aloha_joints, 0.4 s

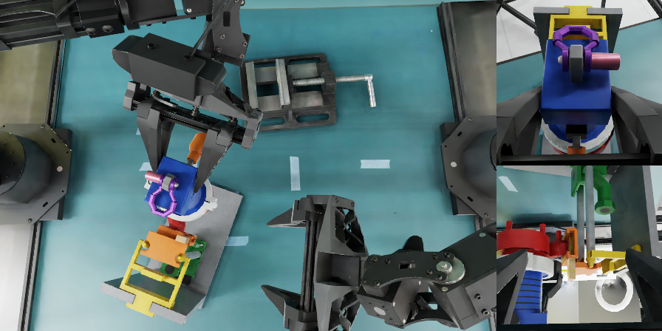R joints 29 1 10 -31 50 -129, -158 -22 227, 9 64 -76, -99 13 -1, 74. L joints 14 19 -13 -51 116 114, -60 94 273, -80 32 -51, 36 93 2, 46. Camera -142 2 673, 23 2 -97, -1 -100 -2
[0.246, 0.331, -0.221, -0.885, 2.018, 1.986, 0.60, 0.512, 0.019, 0.182, -0.534, 0.876, -2.259, 0.95]

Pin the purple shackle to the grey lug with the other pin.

[0.246, 0.337, -0.183, -0.869, 1.990, 2.028, 0.42, 0.512, 0.019, 0.182, -0.534, 0.876, -2.259, 0.96]
